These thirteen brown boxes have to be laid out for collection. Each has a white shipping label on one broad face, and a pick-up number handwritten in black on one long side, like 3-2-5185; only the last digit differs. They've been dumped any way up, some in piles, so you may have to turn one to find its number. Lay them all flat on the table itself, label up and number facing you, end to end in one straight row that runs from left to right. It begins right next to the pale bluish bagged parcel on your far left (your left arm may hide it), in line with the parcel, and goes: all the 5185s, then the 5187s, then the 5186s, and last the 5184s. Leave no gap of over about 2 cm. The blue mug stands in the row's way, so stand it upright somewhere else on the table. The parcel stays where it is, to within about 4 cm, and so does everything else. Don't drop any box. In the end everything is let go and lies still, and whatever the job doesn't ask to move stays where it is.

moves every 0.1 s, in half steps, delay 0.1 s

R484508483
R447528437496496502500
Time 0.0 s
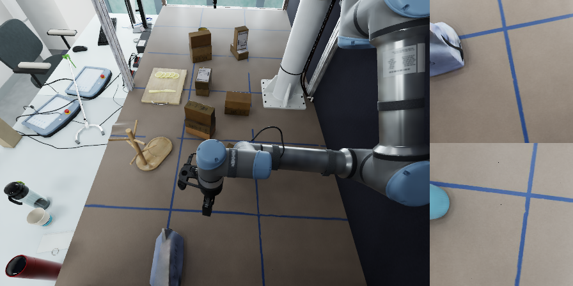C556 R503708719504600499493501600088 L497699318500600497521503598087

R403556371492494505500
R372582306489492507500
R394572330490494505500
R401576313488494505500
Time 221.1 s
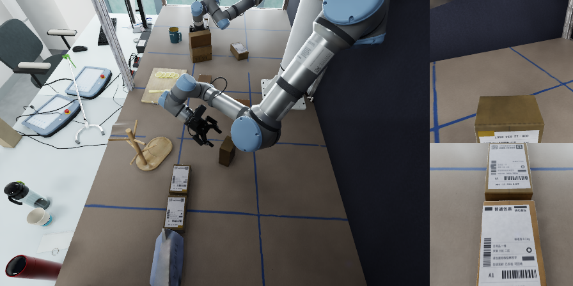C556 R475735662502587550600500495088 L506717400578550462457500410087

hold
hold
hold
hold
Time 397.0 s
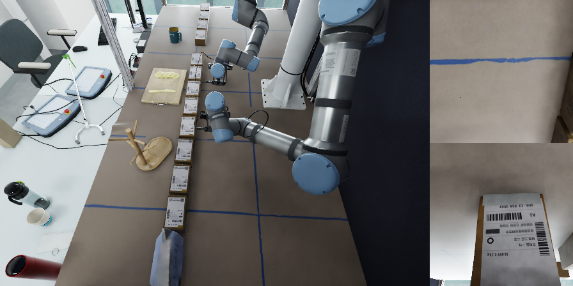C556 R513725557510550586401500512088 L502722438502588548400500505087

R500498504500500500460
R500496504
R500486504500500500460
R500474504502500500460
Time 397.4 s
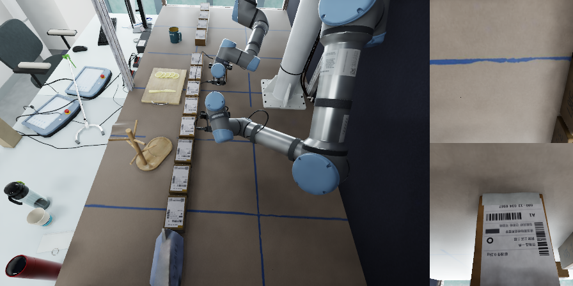C556 R513725557510550586401500511079 L502722438502588548400500505087

R498464504502500500460
R498458504502500500460
R496460502
R496470502
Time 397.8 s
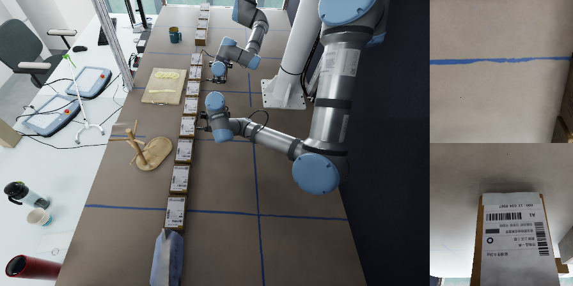C556 R514721558510550586401500511079 L502722438502588548400500505087

R496480500
R496488500
R496492500
R496496498
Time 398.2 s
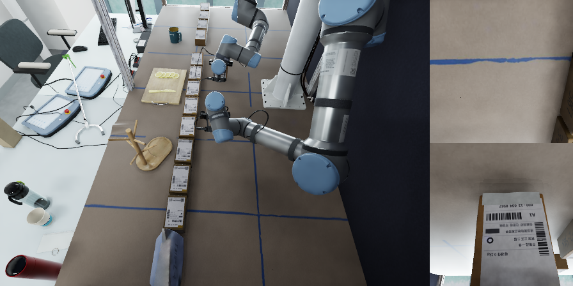C556 R513718558510549586401500511079 L502722438502588548400500505087

R496496498
R498498498
hold
hold
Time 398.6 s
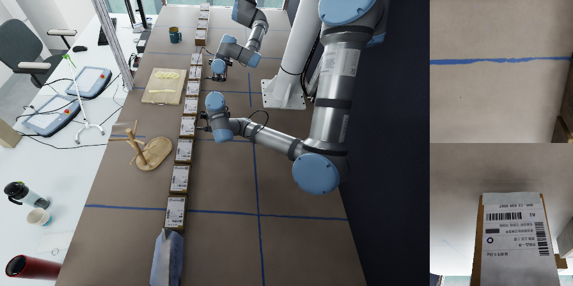C556 R513718558510550586401500511079 L502722438502588548400500505087

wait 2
R498502496494502503490
R488504483479510510490
R478502462456520521490
R463494435431532529490
R452472406407542537490
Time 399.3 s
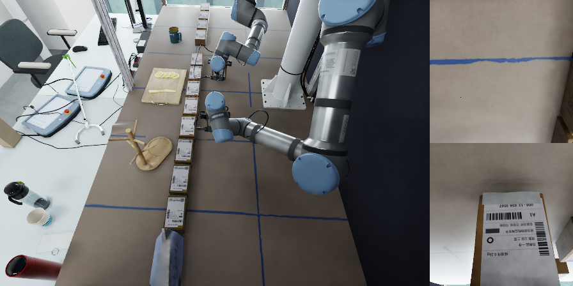C556 R511718555511560579401496517079 L502722438502588548400500505087

R446434379387548539490
R446386361373548537490
R457336354367544534490
R476294364370536527490
